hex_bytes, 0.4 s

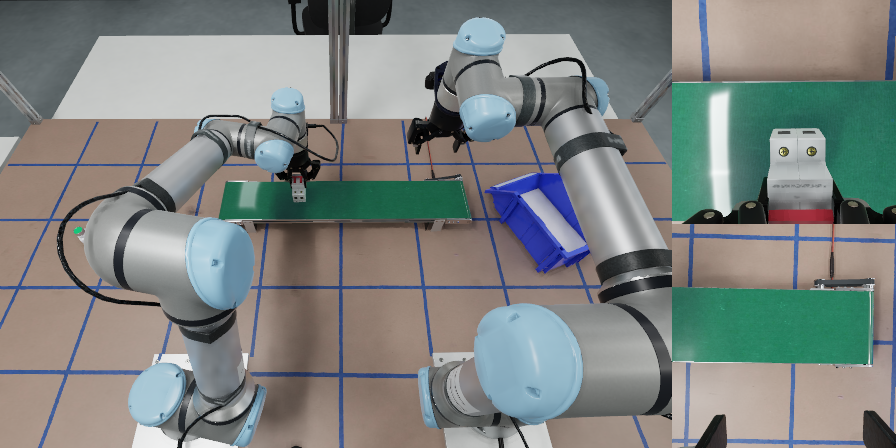R 235 658 616, 1 99 12, 100 -1 4, 87. L -114 872 684, 0 100 0, 100 0 1, 37. Camera 956, 0 85 53, 100 0 0

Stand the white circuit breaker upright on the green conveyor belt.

80080080080080080001C7FE7FD824800800800FF6
